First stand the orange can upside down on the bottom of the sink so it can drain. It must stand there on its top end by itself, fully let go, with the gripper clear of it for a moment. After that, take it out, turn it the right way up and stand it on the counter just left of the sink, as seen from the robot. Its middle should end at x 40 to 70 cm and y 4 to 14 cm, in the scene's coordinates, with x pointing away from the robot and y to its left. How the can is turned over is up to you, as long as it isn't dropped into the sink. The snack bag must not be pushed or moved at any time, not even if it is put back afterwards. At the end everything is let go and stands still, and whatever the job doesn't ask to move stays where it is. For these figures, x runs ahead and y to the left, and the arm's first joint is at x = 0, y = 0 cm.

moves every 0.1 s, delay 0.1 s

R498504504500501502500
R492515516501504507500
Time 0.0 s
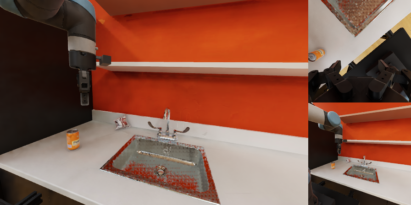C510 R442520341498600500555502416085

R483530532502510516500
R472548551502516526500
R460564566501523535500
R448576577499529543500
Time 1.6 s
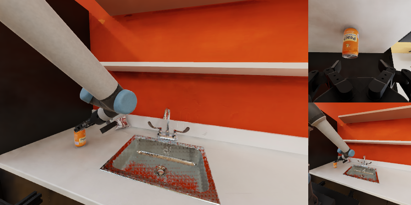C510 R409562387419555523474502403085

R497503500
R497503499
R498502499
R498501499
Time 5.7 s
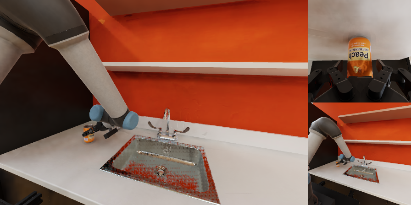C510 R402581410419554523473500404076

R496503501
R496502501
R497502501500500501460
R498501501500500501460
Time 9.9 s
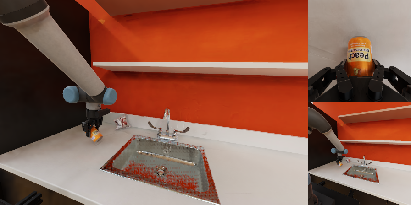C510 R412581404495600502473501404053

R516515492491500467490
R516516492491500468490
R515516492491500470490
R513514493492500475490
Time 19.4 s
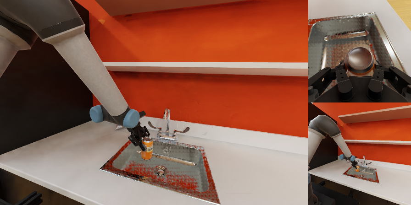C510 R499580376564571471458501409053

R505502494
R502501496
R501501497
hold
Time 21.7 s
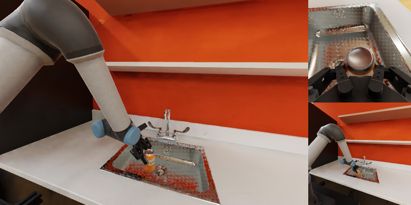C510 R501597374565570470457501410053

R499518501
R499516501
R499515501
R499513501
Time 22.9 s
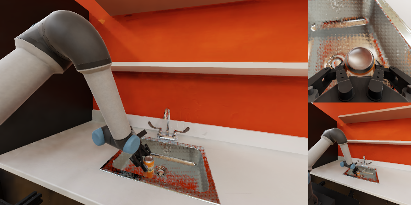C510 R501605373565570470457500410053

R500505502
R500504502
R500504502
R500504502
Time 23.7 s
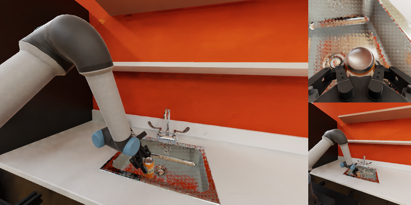C510 R501608373564570470457500410053

R500504502
R500504502
R500503502
R500502502
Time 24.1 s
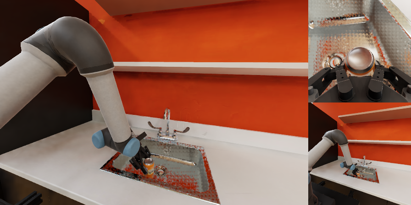C510 R501609373565570470457500410053

R500501502
R500500503
R500500502
R500500502
hold
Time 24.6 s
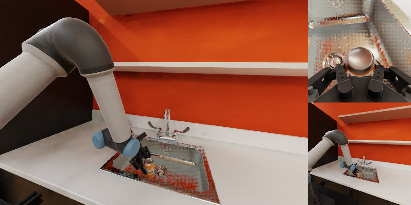C510 R501609373565570470457500410053

hold
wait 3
R500500500500500500532
R500500500500500500532
R500499500500500500532
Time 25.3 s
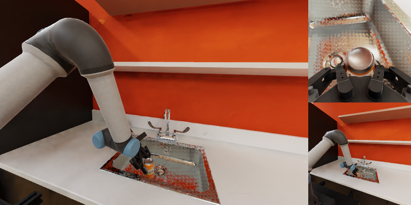C510 R501609374565570470457501410053

R500499500500500500532
R496495501500500500532
R493491503500500500517
R489487505
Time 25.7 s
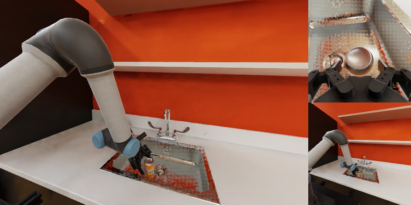C510 R501609374565570470457501410084

R486484506
R485482507
R485481507
R485481508
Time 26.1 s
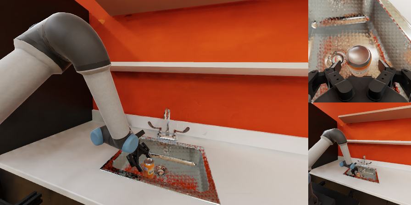C510 R498606375564570470457501410085

R485480508
R485480508
R485480508
R485480508
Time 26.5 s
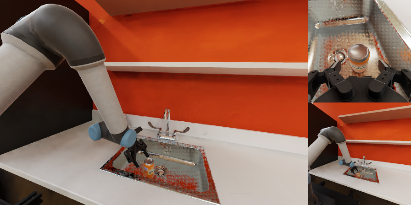C510 R494602377564570470457500410085

R485480508
R485480508
R485480508
R485480508
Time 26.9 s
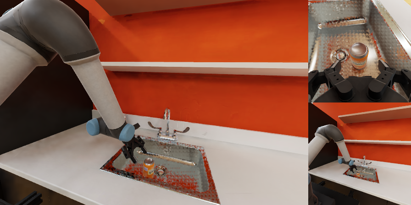C510 R490598379564570470457500410085

R485480508
R485480508
R485480507
R489484505
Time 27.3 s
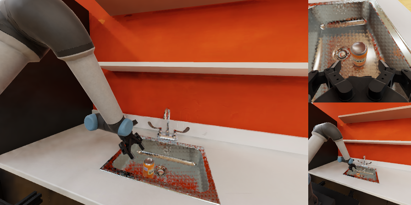C510 R487594381565570470457500410085

R492489504
R496492502
R498495501
R499496501
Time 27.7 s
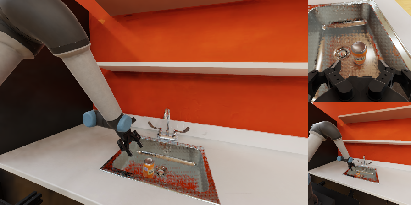C510 R485591381565570470457500410085

R500497501
R500498500
hold
hold
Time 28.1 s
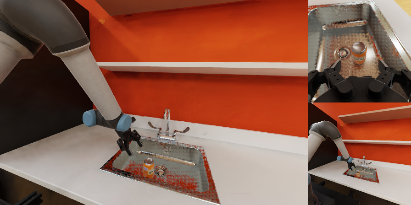C510 R484591382565570470457501410085

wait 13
R504504499
R508509497
R512513495
R514516494
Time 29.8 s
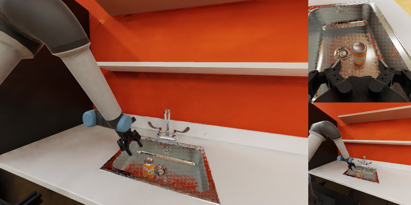C510 R485591381565570470457501410085

R515517493
R516518493
R516518492
R513515494
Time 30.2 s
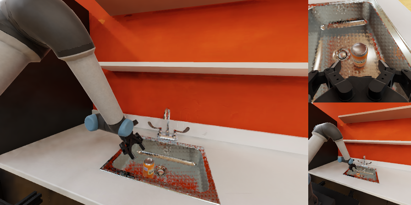C510 R489595380565570470457501410085

R513515494
R513515494
R514516493
R515517493
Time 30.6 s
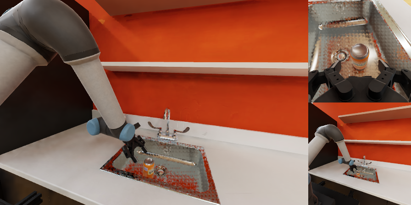C510 R492598379565570470457501410085

R515518492
R516519492
R516519492
R512515494
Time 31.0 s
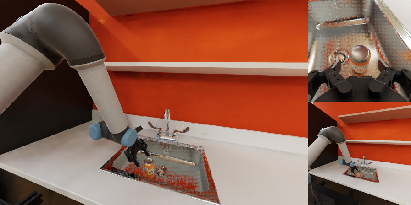C510 R496602377565570470457501410085

R512515494500500501491
R512516494500500501491
R510513495500500501491
R510512495
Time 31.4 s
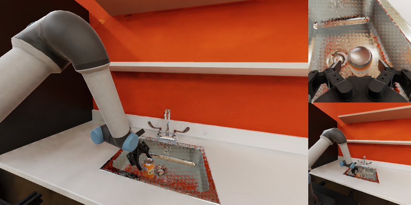C510 R499606375565570470457501410082

R509512495
R508510496
R506509496
R504507497
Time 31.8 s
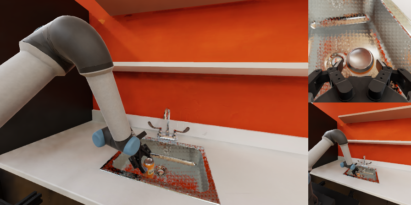C510 R501608374564570470457501410076

R503506498
R502504499500500500460
R501503499500500500460
R500502500500500500460
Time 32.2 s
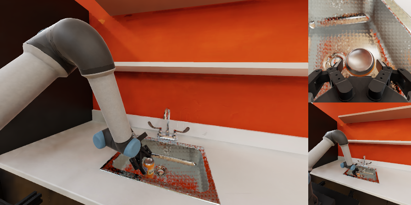C510 R502609374564570470457501410076

hold
R500501500500500500460
R500501500500500500460
R500495500500500500460
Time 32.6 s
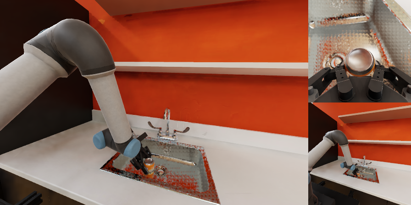C510 R502609374565570470457501410053

R500489500500500500460
R500483500
R500477500
R500474500
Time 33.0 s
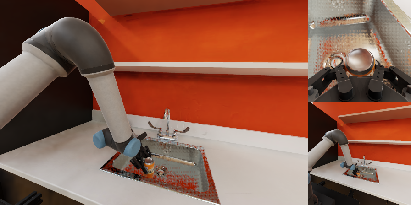C510 R502608374564570470457501410053

R500472500
R500477501
R500477501
R500476501
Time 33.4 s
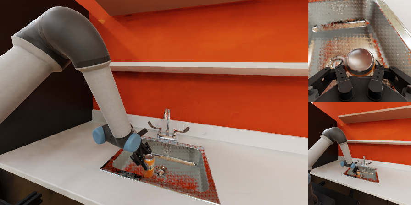C510 R502603374564570470457500410053

R500475501
R500473501
R500472501
R500471501
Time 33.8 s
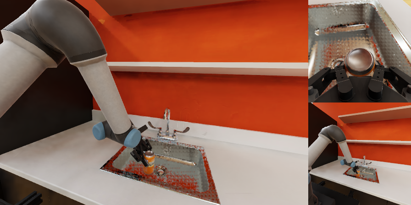C510 R502598374564570470457500410053

R500476501
R500476501
R500476501
R500474501
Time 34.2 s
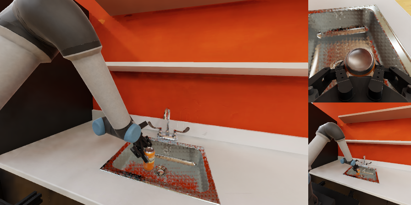C510 R502593374564570470457500410053

R501472501
R501471501
R501471502
R501475502
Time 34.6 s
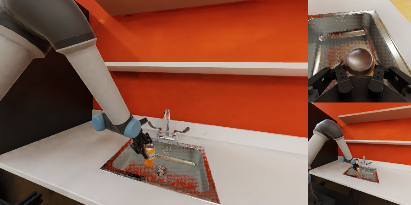C510 R502588373564570470457500410053

R501481502
R501487502
R501491502
R501493502
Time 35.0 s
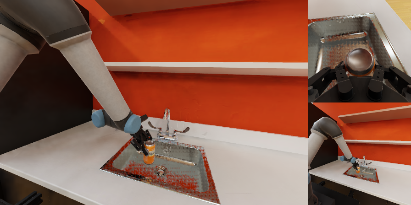C510 R502584373564570470457500410053

R501494502
R501496502
R500498501
hold
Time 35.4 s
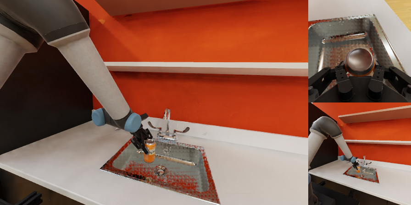C510 R502582374565570470457501410053

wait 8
R488500508501498502490
R455494528504495508490
R407485550508490516490
R357472563511487523490
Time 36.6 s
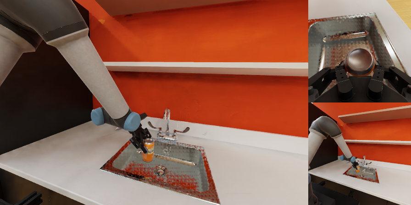C510 R498582376563572472459501409053

R373473553509489520490
R403478536507492515490
R388472528506492517490
R376467520505492519490
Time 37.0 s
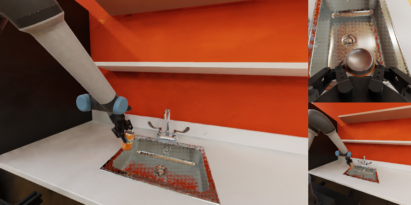C510 R470577389553583483467502406053

R396471515504493516490
R407472509503494514490
R439480504502496510490
R462486502501498506490
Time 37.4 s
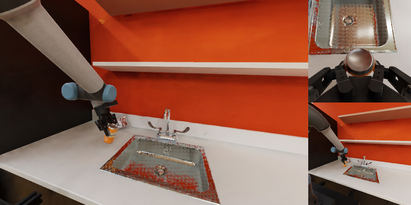C510 R444571393542590489473501404053

R480491501501499503490
R490494501
R496495501
R498496501
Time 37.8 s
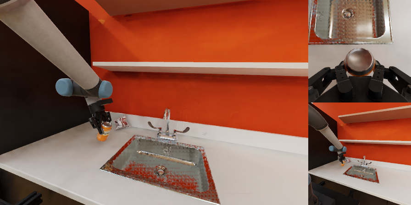C510 R437569393538592490474500403053

R500496501
R500497501
R501498500
hold
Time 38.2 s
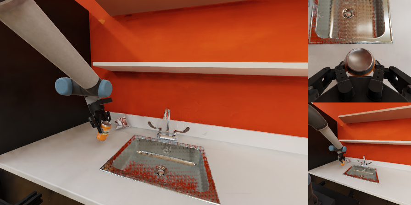C510 R437568393538592490474501403053

hold
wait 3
R501504500501500507490
R500507500504500515490
R500510500506500522490
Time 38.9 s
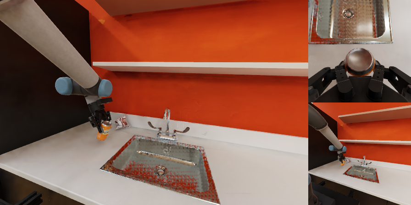C510 R437568393537592491474501403053

R499512500507500526490
R499514500508500528490
R499514500508500529490
R499516500509500530490
